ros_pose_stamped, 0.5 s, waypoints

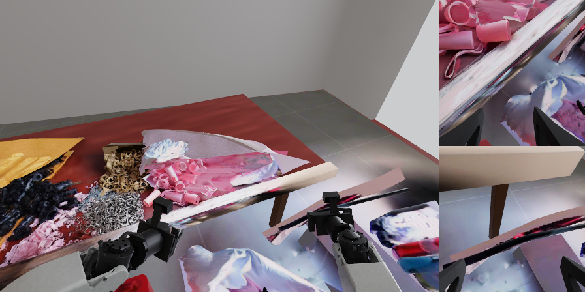R 608 -303 -19, 86 -11 -49, -2 -98 18, 89. L 489 189 70, 70 -35 -62, -43 -90 2, 47. Base. Camera 153 58 628, 79 0 -61, 0 -100 0
right_pose: {position: {x: 0.6083, y: -0.3030, z: -0.0187}, orientation: {x: 0.863, y: 0.035, z: 0.498, w: 0.084}}
right_gripper: {position: 0.0889}
left_pose: {position: {x: 0.4885, y: 0.1885, z: 0.0704}, orientation: {x: 0.880, y: -0.194, z: 0.422, w: 0.103}}
left_gripper: {position: 0.0471}
base: {forward: 0.0000, left: 0.0000, turn_left: 0.000}

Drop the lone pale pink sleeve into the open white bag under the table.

right_pose: {position: {x: 0.6084, y: -0.3029, z: -0.0185}, orientation: {x: 0.863, y: 0.036, z: 0.498, w: 0.083}}
right_gripper: {position: 0.0896}
left_pose: {position: {x: 0.5283, y: 0.2579, z: 0.0853}, orientation: {x: 0.879, y: -0.207, z: 0.418, w: 0.097}}
left_gripper: {position: 0.0478}
